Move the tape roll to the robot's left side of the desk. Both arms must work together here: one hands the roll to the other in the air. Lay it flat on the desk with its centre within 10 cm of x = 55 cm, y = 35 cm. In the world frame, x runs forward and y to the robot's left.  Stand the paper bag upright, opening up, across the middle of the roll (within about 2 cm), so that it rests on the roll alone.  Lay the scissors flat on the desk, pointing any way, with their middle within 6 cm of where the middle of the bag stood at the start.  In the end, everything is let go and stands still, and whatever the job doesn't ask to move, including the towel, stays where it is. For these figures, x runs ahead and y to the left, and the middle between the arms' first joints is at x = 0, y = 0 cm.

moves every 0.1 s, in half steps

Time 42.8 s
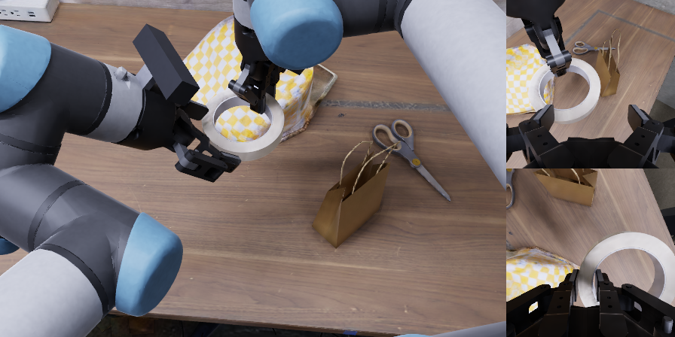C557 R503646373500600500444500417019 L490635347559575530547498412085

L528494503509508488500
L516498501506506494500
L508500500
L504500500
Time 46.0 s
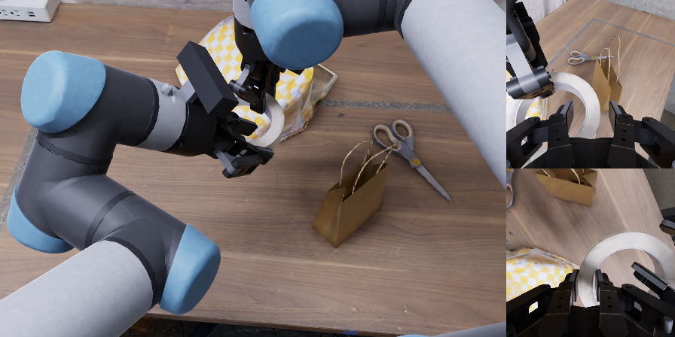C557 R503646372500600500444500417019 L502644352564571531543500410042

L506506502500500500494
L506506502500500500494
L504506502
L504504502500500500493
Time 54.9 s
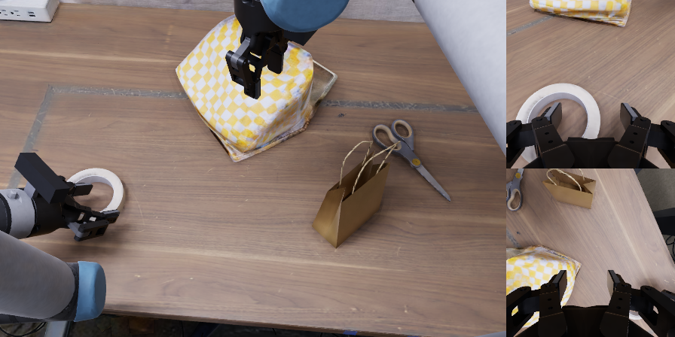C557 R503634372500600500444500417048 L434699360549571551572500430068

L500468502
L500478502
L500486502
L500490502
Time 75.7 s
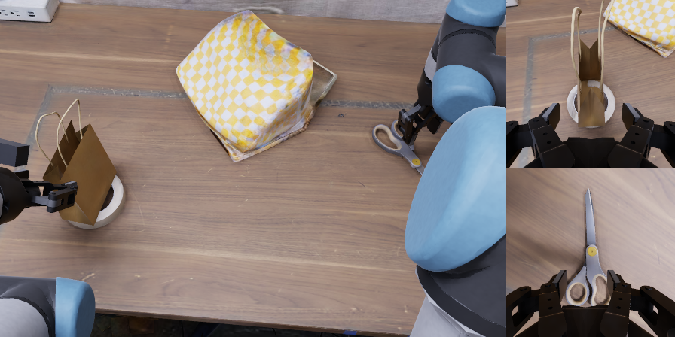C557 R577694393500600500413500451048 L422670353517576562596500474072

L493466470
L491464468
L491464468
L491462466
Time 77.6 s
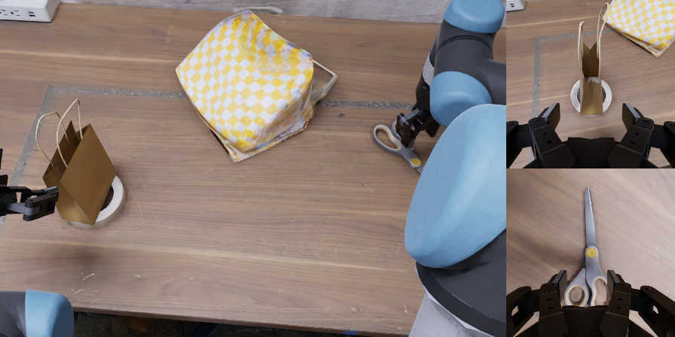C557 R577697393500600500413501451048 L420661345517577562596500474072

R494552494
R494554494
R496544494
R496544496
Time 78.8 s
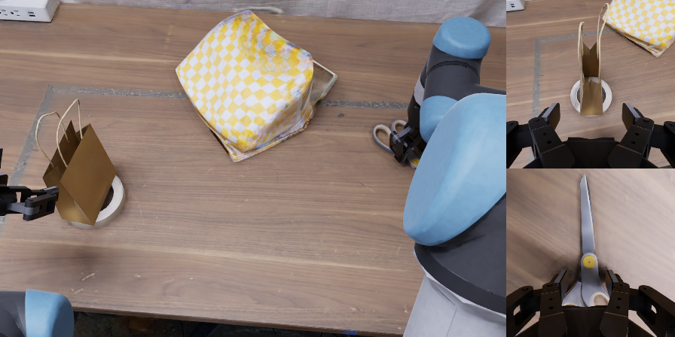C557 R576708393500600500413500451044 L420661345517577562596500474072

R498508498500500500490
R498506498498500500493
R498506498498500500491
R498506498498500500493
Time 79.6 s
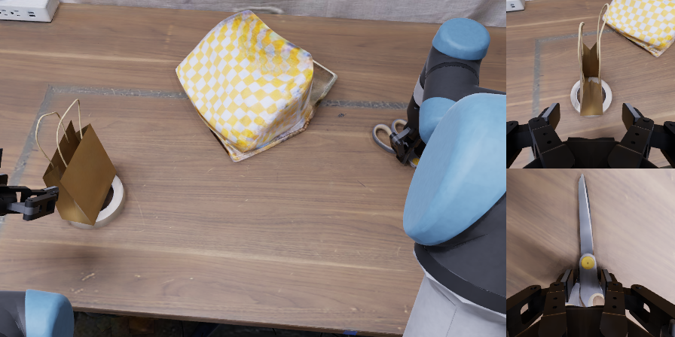C557 R576708392500600500413500451034 L420661345517576562596500474072

R500506496498500500467
R500506496
R500506496
R500506496
R500506496
R500506496
R500506496
R500494496
R500482498
R500470498
R500458500
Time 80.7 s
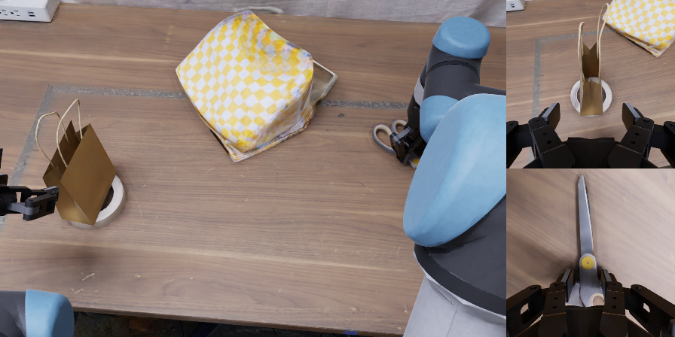C557 R576707392500600499413499451033 L420661345517576562596500474072

R500450502
R500446502
R500448502
R500458504
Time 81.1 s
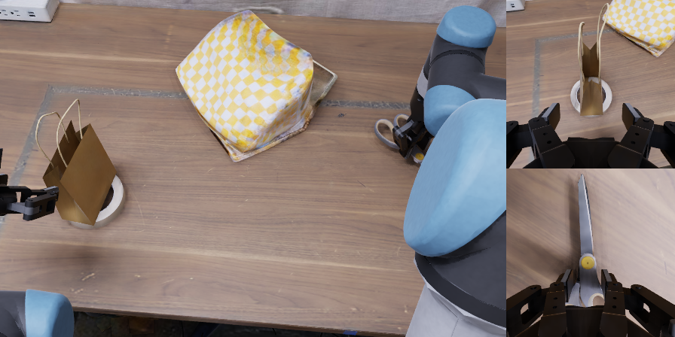C557 R576703392500600499413499451033 L420661345517576562596500474072

R500470504
R500478504
R500484504
R500488504
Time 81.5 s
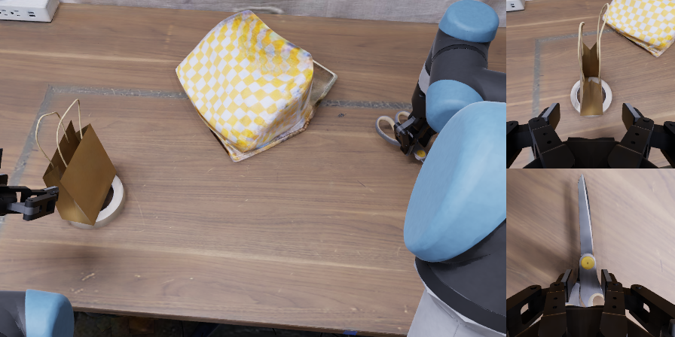C557 R576700392500600499413499451033 L420661345517576562596500474072

R500490504
R500490504
R500492504
R500494504
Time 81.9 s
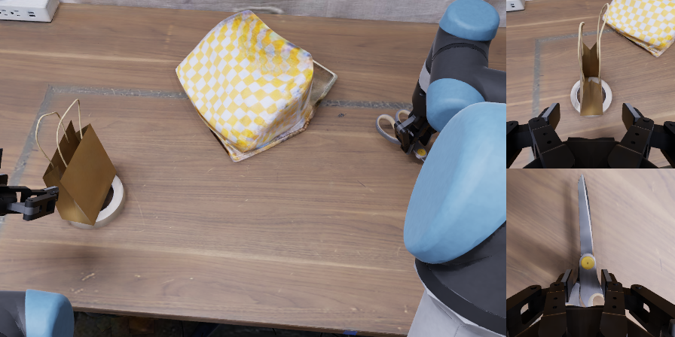C557 R576699392500600499413500451033 L420661345517576562596500474072

R500496502
hold
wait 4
R475504485500494500490
R415510444500478500490
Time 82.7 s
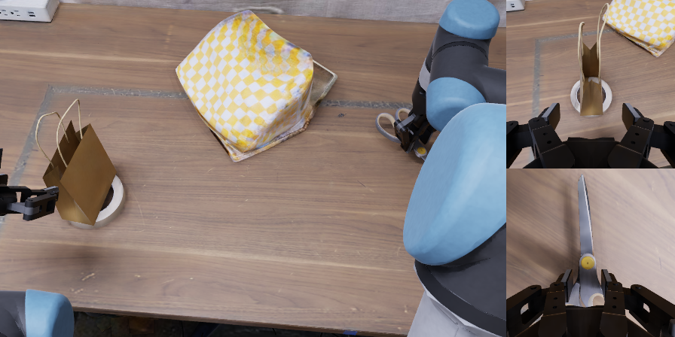C557 R575699392500600500413500450033 L420661345517576562596500474072

R343518389500458500490
R286524331500440500490
R319522352500448500490
R322524334500446500490
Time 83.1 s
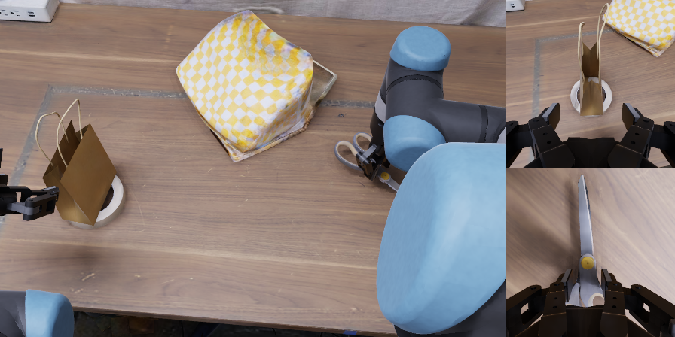C557 R554701377500600500425500434033 L420661345517576562596500474072

R359522356500454500490
R401516392500466500490
R439512429500478500490
R468508459500488500490
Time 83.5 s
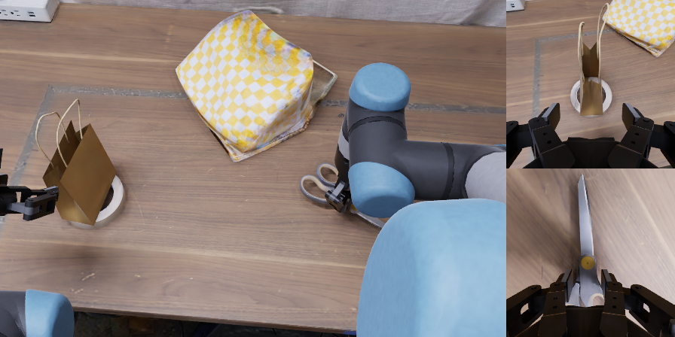C557 R541703363500600500436500424033 L420661345517576562596500474072

R485504481500494500490
R494504490
R496502494
R498502496
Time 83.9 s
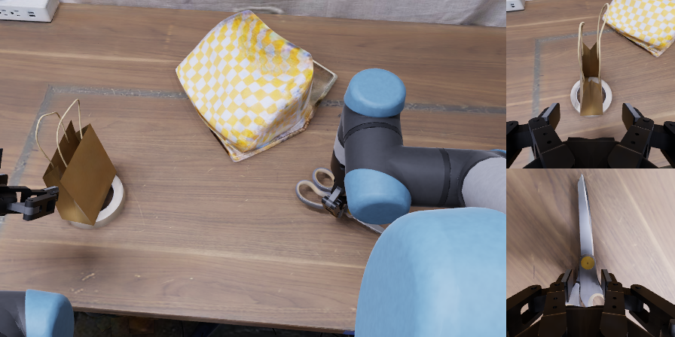C557 R540703361500600500437500423033 L420661345517576562596500474072

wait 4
R500514498
R500526500
R500528500
R500530500
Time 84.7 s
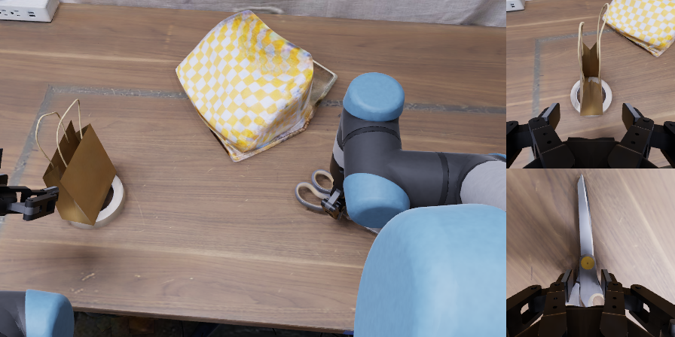C557 R540705361500600500437500422033 L420661345517577562596500474072

R500526500
R500524500
R500520500
R500516498498500500522
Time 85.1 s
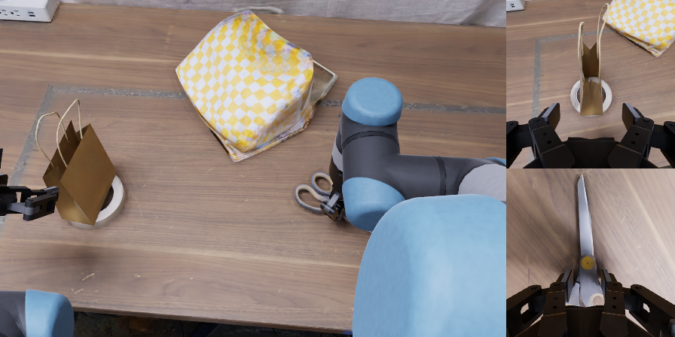C557 R540707361500600500437500422033 L420661345517577562596500474072

R500512498498500500522
R500510498498500500522
R500508498498500500522
R500508498500500500522
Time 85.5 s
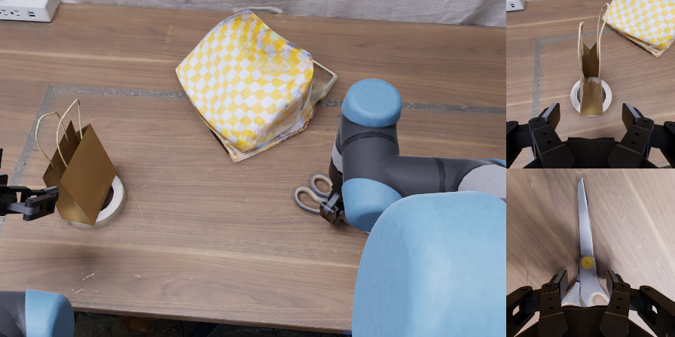C557 R540707361500600500437500422051 L420661345517577562596500474072

R500506498500500500509
R500494498500500500513
R500480500500500500513
R500468500498500500513
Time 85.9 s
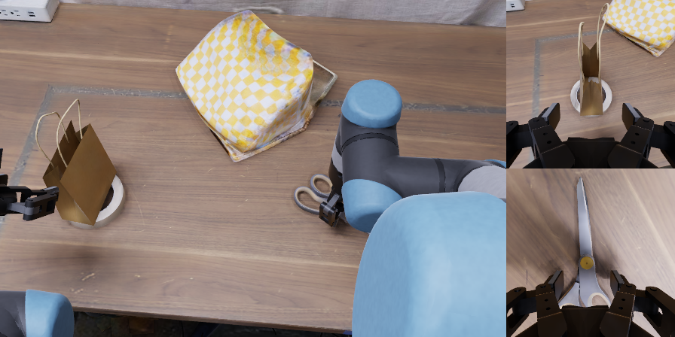C557 R540707361500600500437500422055 L420661345517577562596500474072

R500458500500500500513
R500452502500500500506
R500448502
R500446502
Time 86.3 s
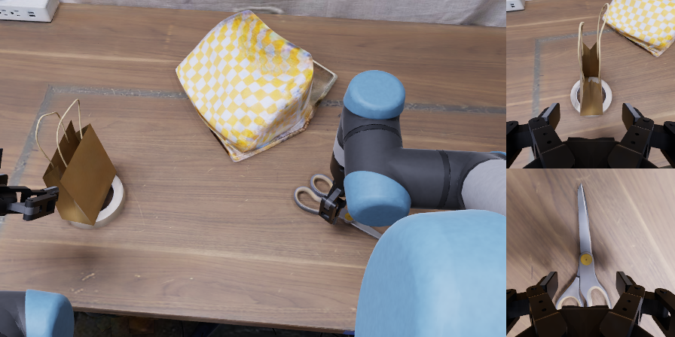C557 R539702361500600500437500422068 L420661345517577562596500474072

R500452502
R500452502
R500450502
R500448504
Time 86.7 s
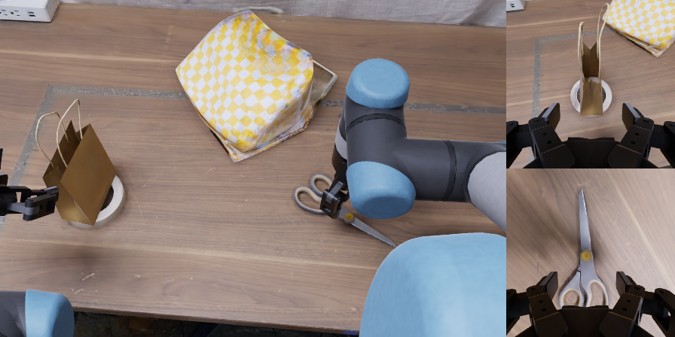C557 R539697361500600500437500422068 L420661345517577562596500474072

R500446504
R502446504
R502446502
R502444502
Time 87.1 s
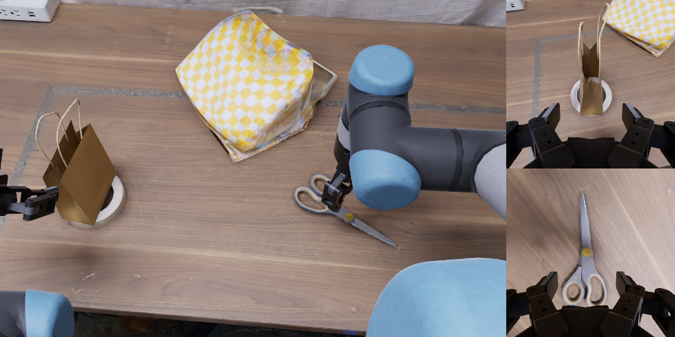C557 R539692361500600500437500422068 L420661345517577562596500474072

R500450502
R500462502
R500474504
R502484504
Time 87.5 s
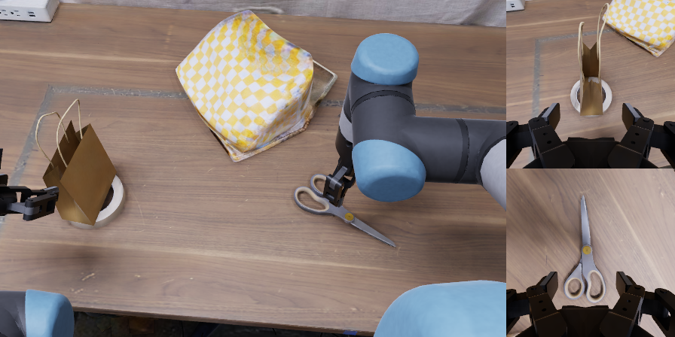C557 R539687361500600500437500422068 L420661345517577562596500474072

R502490504
R502492502
R500494502
R500494502
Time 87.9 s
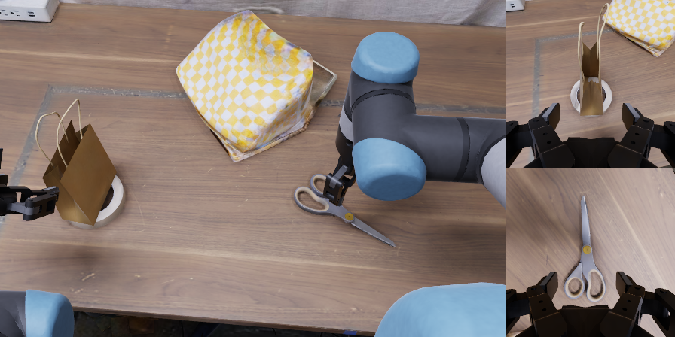C557 R539686361500600500437500422068 L420661345517577562596500474072

R500494502
R502494502
R502494502
R502494502
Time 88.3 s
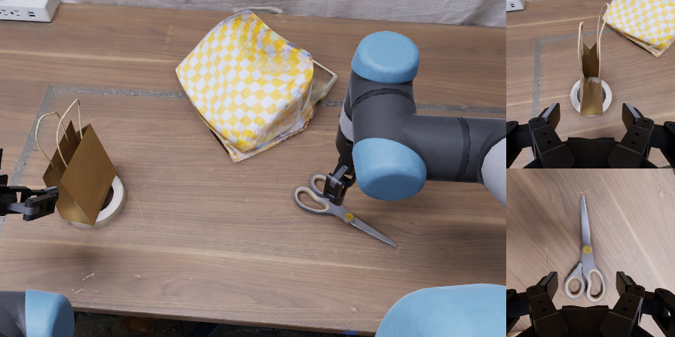C557 R539686361500600500437500422068 L420661345517577562596500474072

R500496502
R500496502
R500496502
hold
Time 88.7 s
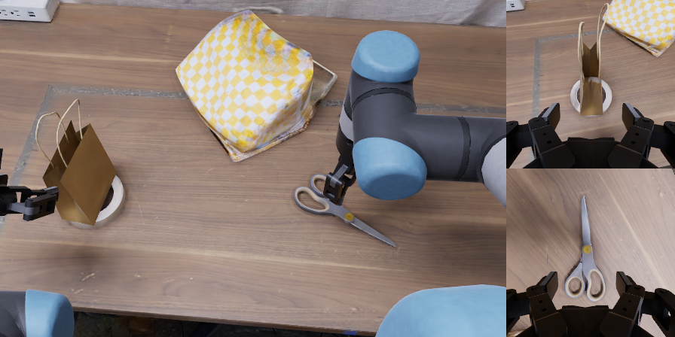C557 R539686361500600500437500422068 L420661345517577562596500474072

hold
hold
hold
hold
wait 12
done
